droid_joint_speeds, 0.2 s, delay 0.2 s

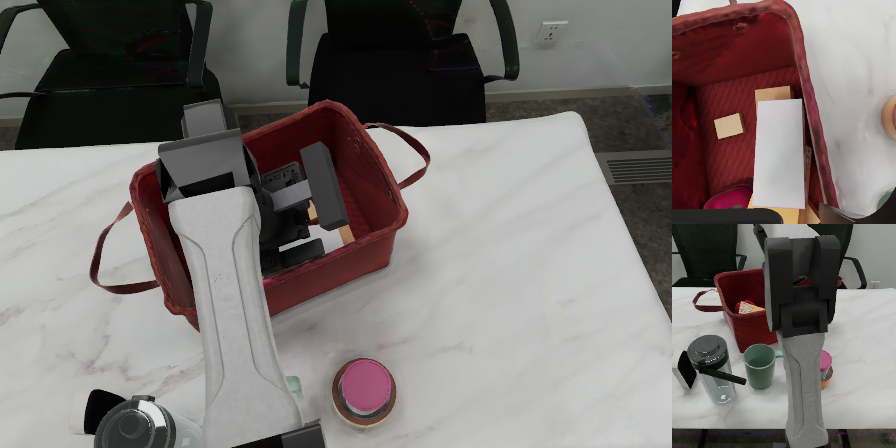R joints 14 121 129 -87 23 89, 429 85 193, 27 -33 -91, -95 -25 -18, 67. Camera 148 -12 765, 47 1 -88, 0 -100 -1

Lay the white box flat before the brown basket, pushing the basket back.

[0.00, -0.01, -0.01, 0.01, -0.02, -0.03, 0.09]
